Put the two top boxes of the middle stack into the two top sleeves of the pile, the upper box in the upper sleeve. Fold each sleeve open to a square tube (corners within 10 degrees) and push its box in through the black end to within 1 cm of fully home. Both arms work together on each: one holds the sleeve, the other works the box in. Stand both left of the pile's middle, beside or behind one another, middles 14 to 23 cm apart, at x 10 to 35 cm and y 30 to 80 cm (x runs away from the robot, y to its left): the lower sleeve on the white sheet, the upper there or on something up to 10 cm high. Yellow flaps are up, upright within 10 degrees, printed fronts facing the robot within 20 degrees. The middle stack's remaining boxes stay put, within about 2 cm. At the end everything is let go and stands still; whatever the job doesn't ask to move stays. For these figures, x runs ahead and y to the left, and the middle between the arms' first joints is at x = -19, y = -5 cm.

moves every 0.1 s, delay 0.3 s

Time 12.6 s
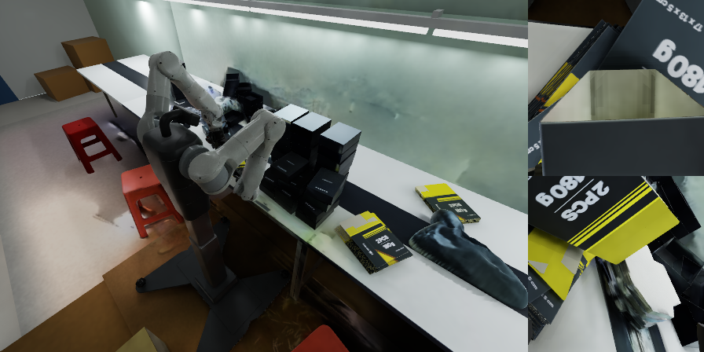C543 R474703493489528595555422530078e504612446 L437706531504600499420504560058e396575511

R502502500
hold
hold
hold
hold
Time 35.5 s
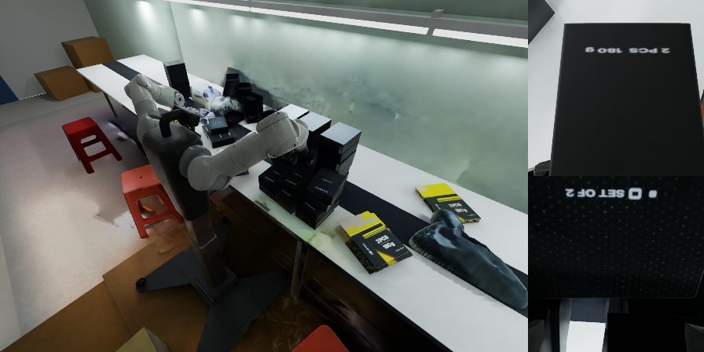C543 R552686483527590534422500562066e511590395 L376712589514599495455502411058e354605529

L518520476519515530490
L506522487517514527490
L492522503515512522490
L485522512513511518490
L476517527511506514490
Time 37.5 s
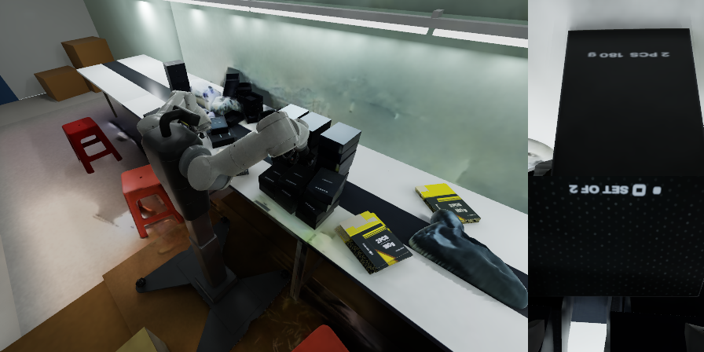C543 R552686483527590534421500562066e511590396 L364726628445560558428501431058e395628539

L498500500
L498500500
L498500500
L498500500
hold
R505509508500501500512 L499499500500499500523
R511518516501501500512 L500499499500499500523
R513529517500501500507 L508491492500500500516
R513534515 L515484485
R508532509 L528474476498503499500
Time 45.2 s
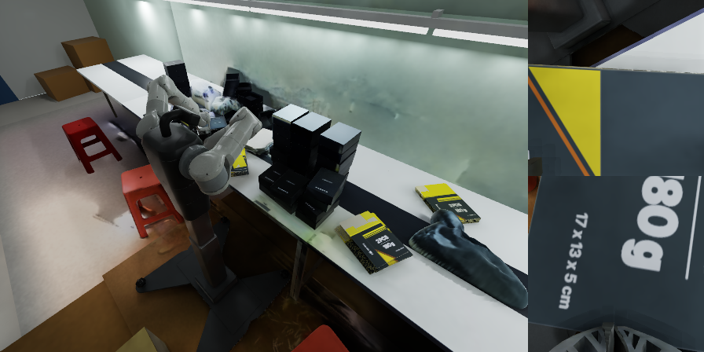C543 R424735515484594529588501547000e481620465 L412732551512593466469536588080e373609537

R512495516509501505500 L503498498498489499500
R520498515501501500500 L504499497498487500500
R523499512491501495500 L505499497499486500500
R514494511493501495500 L502499500494491497500
R503491506497500498500 L498498501489498494500
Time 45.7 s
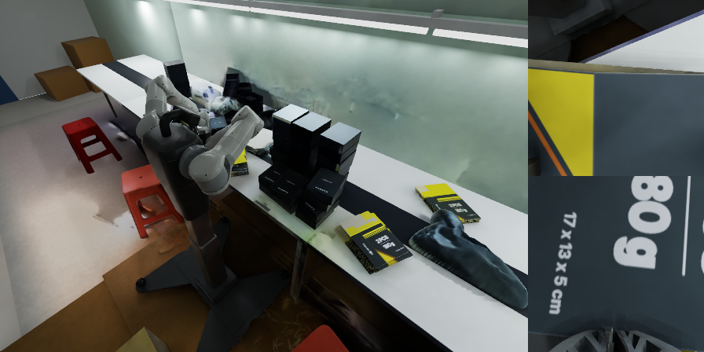C543 R427732519481592534588501548000e483618463 L413732552516593467460537584081e371610536

R497492504498500499500 L497500502486500492500
R498494505497500498500 L498500502484499491500
R498496503 L497502502491499495500
R498498502 L497504502
hold
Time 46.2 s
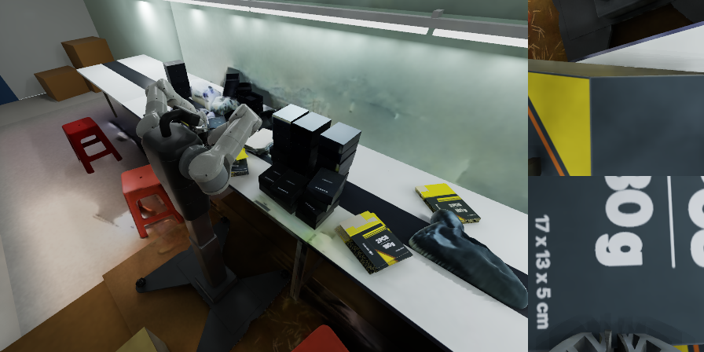C543 R432730522487596524588501547000e481616464 L414730551529584453457555572081e370615538

hold
hold
R498500499499500499500 L500501499495502498500
R497500498498500499500 L500502498490503495500
R497499500 L499506497490502495500
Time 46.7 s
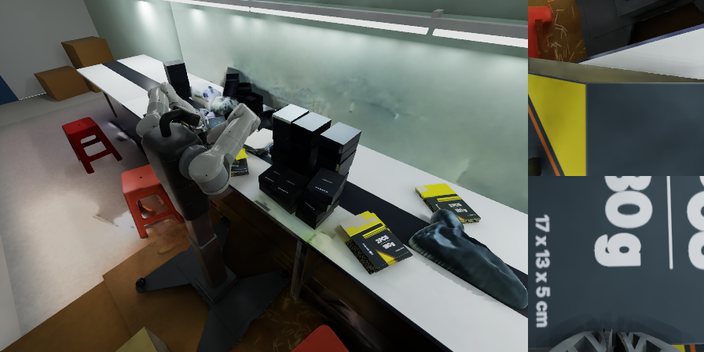C543 R431729522488596523588500547000e480616465 L413731552531581450458559569081e371620539

L500509496493500497500
R499499501 L500494497499500500500
R499499502502500501500 L501478498504500503500
R498498504506500503500 L505469495508500504500
R498497503509500505500 L508468489509500504500
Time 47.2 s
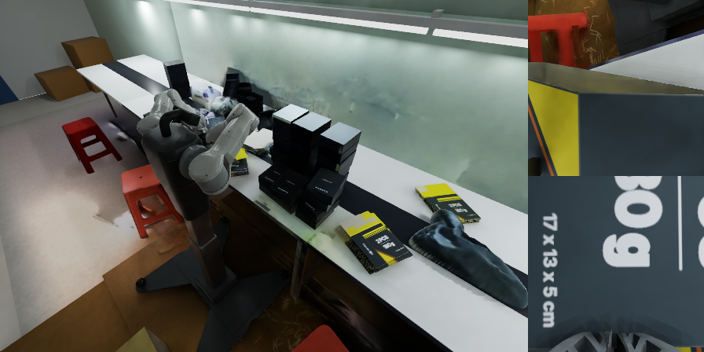C543 R431729522489597521588500547000e479616465 L414731550535572439464570562081e374626540

R501498500513500507500 L512468481512500506500e467459482
R503499498516501508500 L515469477515500507500e471459478
R504503494513501508500 L518472473510501504500
R505507490510500507500 L514478475505501502500
R506509490508500505500 L510484480497501498500
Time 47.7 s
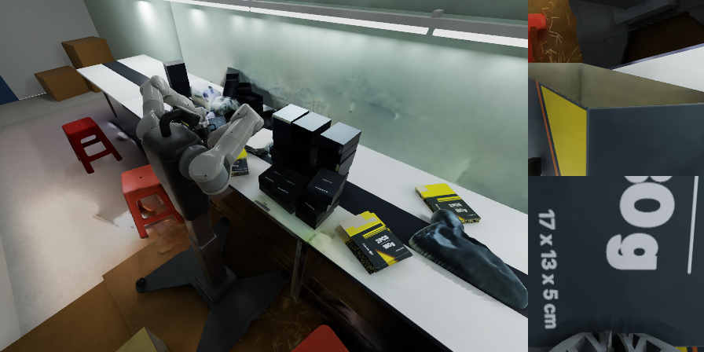C543 R430728524481591538588499547000e484616463 L416719547526585455456552573081e365609535

R505508490507501505500e503500498 L508485481490501495500e507494499
R502505494504501503500e498497501 L504492492493500497500e509496501
R501503496
hold
hold
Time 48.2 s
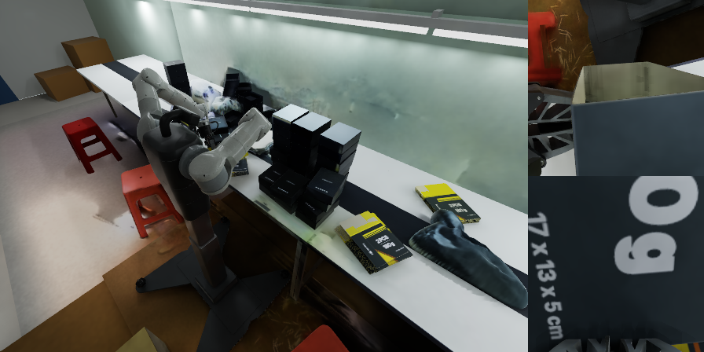C543 R432730521472580553589500546000e491618459 L423710536527584453459554573081e361600530

hold
R500500499500500500540 L498501502497498498474
R500500499500500500540 L497501504494496497474
R500500499500500500540 L496502506493496497486
R500500500500500500540e492493503 L496502506494496497500e506506505
R513496487501499499536e500484496 L500496501503495501500e502487494
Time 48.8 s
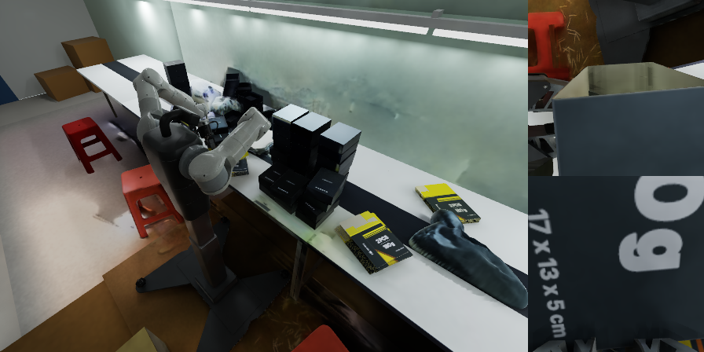C543 R432731521472580553589500546020e491617459 L422709536529582451458557571064e362600530

R527493475502497497521 L501491496510493507500
R546487467513491486506 L509487488519490514500
R557481466524484476500 L513489484525486520500
R554480461526480471500 L516492481526486524500e557442465
R552481464526480470500 L515497481525486526500e579453464
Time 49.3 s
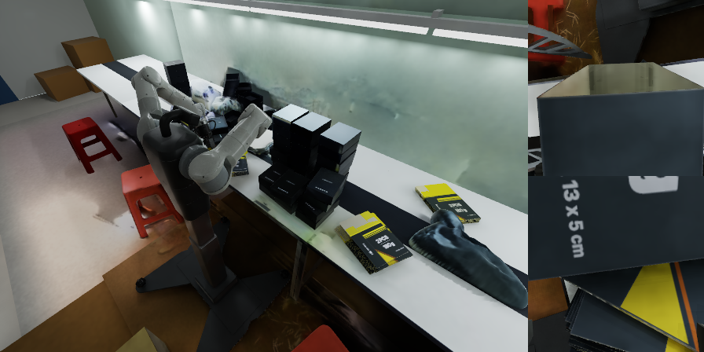C543 R439729514474578556586493550078e491612458 L422708538531586459448552568058e364595527

R548483463525480471500e504510502 L511502484517492520500e565474474
R548485461524480471500e527525493 L506505487509497513500
R552486445521490476500 L504506494503499505500
R554488429518498481500 L502507497
R547491419512504487500e587530406 L500509499
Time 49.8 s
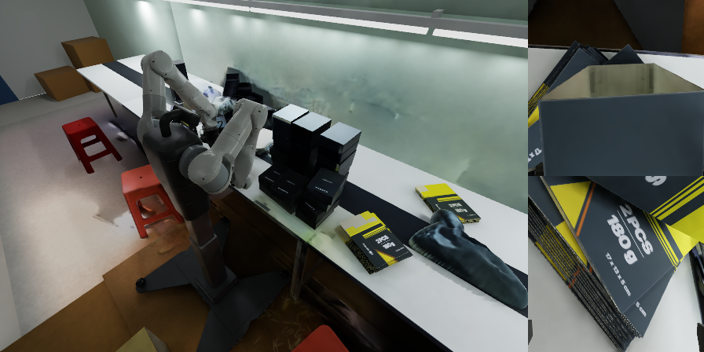C543 R465717498483553583543428555078e490607454 L429706532503600498423503563058e387576514

R555491416511513492500e580521373 L501509499
R557487414512516492500 L500508498
R560487410513517490500 L500507499
R563493426514519489500e502511368 L500504499500500500507
R567498445516521488500e483518383 L500502499
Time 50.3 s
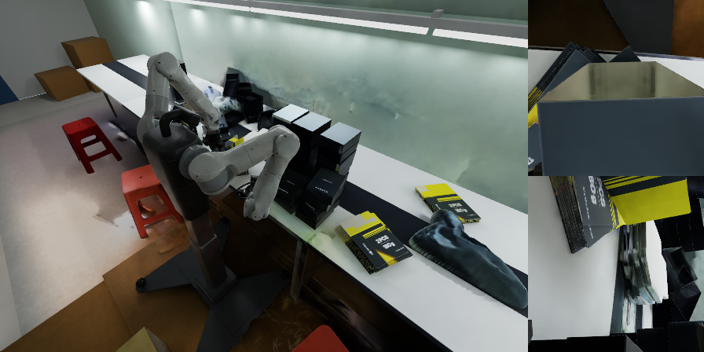C543 R487709464490530595516406531078e517620424 L430710531500600500422500563059e393577515

R559503468515519489500
R548508483512517491500
R525508491506510496500e479521457
R508509489500505501500e487508476
R503503495
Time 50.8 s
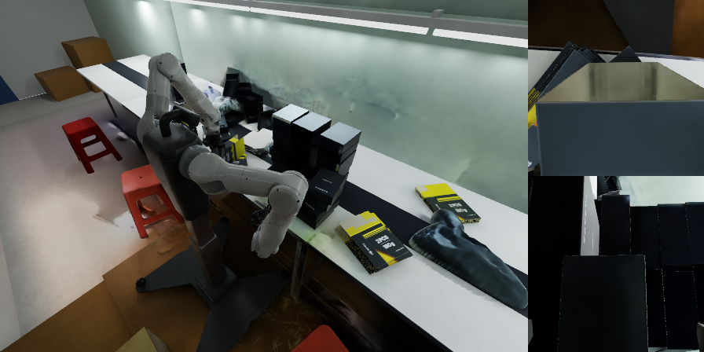C543 R515706439519503598501400502078e519627372 L430711531500600500422500563058e393578515

R503501500
R502502499
R501502499
hold
hold
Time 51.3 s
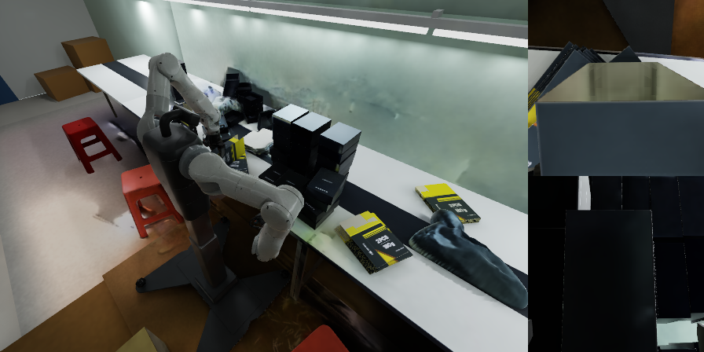C543 R519708436525499597500400499078e514632362 L430711531500600500422500563058e393578515

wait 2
R504500504499504500490 L500502499
R507500508499508500490 L500502499
R506497514501505500494e484507477 L500503499
R505498516e478510470 L500503499
R508496517 L500502498
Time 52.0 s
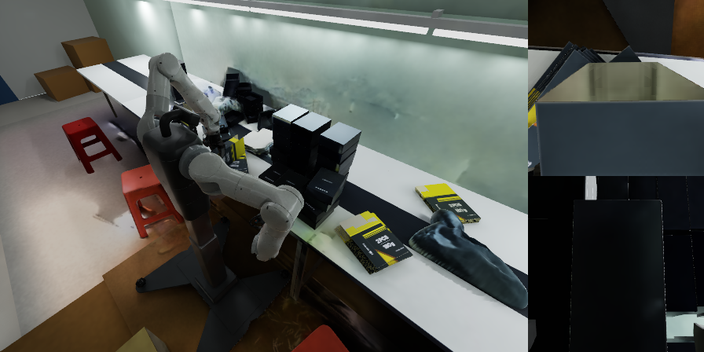C543 R520708437529501596500400501072e513633361 L430711531500600500422500563059e393578515

R507496517 L500502498
R507497512 L500501499
R511492515503503499500
R507493513
R503495509
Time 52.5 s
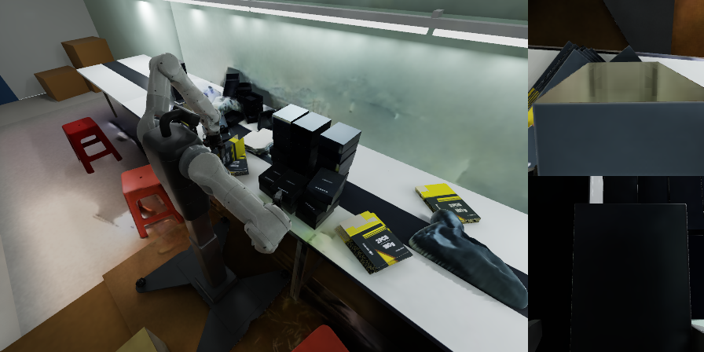C543 R522710445530503595501400503069e502638348 L430712531500600500422500563059e393578516

R501497505
R500497503
R499498501
hold
hold
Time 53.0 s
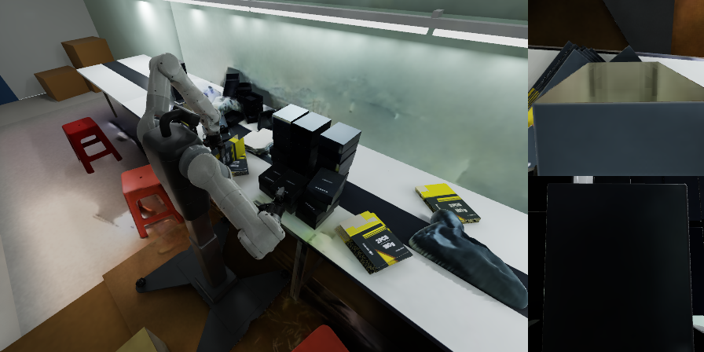C543 R524708449532501595500400501069e498643345 L430712531500600500422500563058e393578516

hold
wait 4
R501500501500500499460 L499501498500500500490
R501500502501500499460
R501500502501500500460 L500491499
R502500502500500500460 L500482499
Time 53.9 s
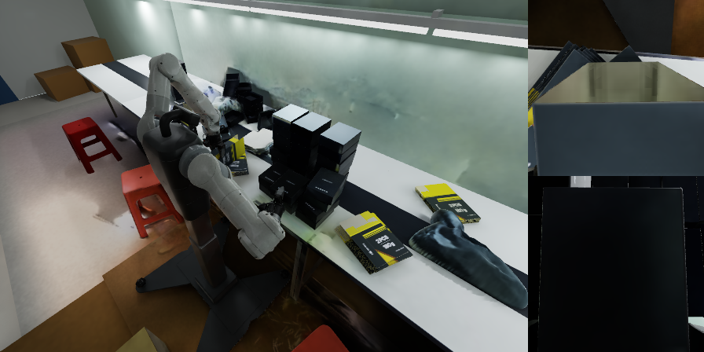C543 R524708449532501595500400500062e498643345 L430712531500600500422500563058e393578515

R501499501500500500460 L512469500498491500490
R501499501500500500460 L523462499497482500490
R501497501 L537460502498478500490
R500494501 L541463500497475500490e516491481
R491480507500503502490 L542464500496474500490e516494484
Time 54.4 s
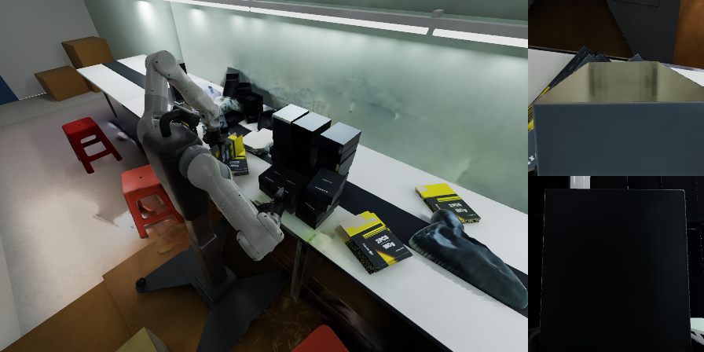C543 R524708450532500595500400500053e497643345 L432704530499600497416501555058e392574511

R482467513500507504490 L542464499495474500490
R457464528498498517490e458494469 L542464499496473500490
R452464528497493528490e444498462 L541465499497473500490
R461456529500490530490 L537468499497476501490e508502499
R466456529502488531490 L535470499496478500490e505504504
